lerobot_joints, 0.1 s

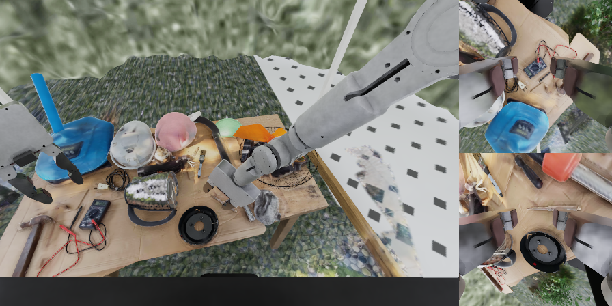R joints 16 112 106 82 -8 1 68, 459 53 761, 27 29 -92, -56 -72 -40, 92. L joints 10 38 -38 -88 -96 122 93, 390 545 946, -14 -16 -98, -72 69 -1, 83. Torso joints 300. Base. Head 0 50. Camera 62 -2 1522, 64 0 -77, 0 -100 0
{"right_j1.pos": 16.2, "right_j2.pos": 112.1, "right_j3.pos": 106.2, "right_j4.pos": 82.0, "right_j5.pos": -8.5, "right_j6.pos": 1.3, "right_j7.pos": 68.4, "right_grip.pos": 91, "left_j1.pos": 10.1, "left_j2.pos": 37.8, "left_j3.pos": -38.4, "left_j4.pos": -88.2, "left_j5.pos": -95.6, "left_j6.pos": 121.8, "left_j7.pos": 93.3, "left_grip.pos": 81, "t1.pos": 299.8, "forward.pos": 0.0, "left.pos": 0.0, "turn_left.pos": 0.0, "pan.pos": 0.0, "tilt.pos": 50.0}

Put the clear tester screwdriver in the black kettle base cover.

{"right_j1.pos": 17.3, "right_j2.pos": 111.9, "right_j3.pos": 107.7, "right_j4.pos": 78.4, "right_j5.pos": -13.9, "right_j6.pos": 9.5, "right_j7.pos": 60.2, "right_grip.pos": 83, "left_j1.pos": 10.1, "left_j2.pos": 37.8, "left_j3.pos": -38.4, "left_j4.pos": -88.2, "left_j5.pos": -95.6, "left_j6.pos": 121.8, "left_j7.pos": 93.3, "left_grip.pos": 81, "t1.pos": 299.8, "forward.pos": 0.0, "left.pos": 0.0, "turn_left.pos": 0.0, "pan.pos": 0.1, "tilt.pos": 50.1}
